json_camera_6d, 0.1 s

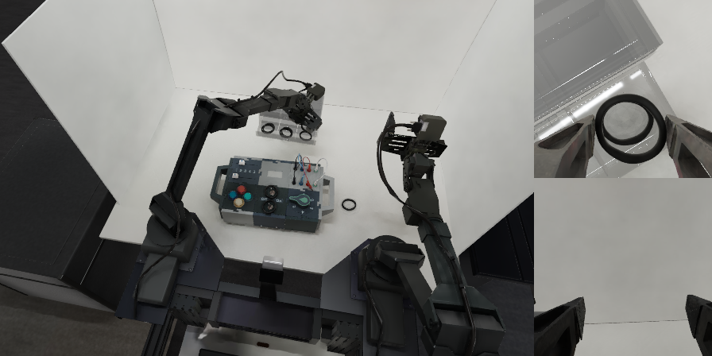R 354 -146 827, 12 -81 58, 99 13 -2, 67. L 144 -190 1188, 31 26 91, 70 59 -41, 46. Camera 976, 0 -56 -83
{"right": {"position": [0.354, -0.146, 0.827], "rotation": [0.063, -0.576, -0.815, 0.991, 0.132, -0.017], "gripper": 0.067}, "left": {"position": [0.144, -0.190, 1.188], "rotation": [0.642, -0.767, 0.003, 0.701, 0.585, -0.408], "gripper": 0.046}}

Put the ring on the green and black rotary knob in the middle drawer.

{"right": {"position": [0.354, -0.146, 0.826], "rotation": [0.063, -0.575, -0.816, 0.991, 0.132, -0.017], "gripper": 0.067}, "left": {"position": [0.141, -0.184, 1.198], "rotation": [0.647, -0.763, 0.007, 0.698, 0.588, -0.408], "gripper": 0.024}}
